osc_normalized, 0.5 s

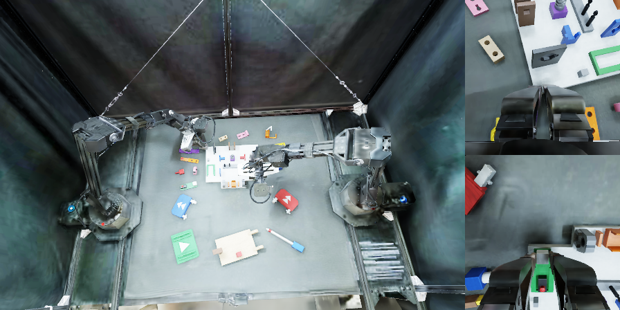R 114 -88 31, 0 0 -100, 0 100 0, 15. L 265 114 24, -26 -60 -75, -95 27 11, 0. Camera -269 8 1036, 44 -1 -90, -5 -100 -2

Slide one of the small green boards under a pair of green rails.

[-0.085, -0.012, 0.000, -0.024, 0.024, 0.025, 0.20, 0.000, 0.000, 0.001, 0.000, 0.000, 0.000, 1.00]
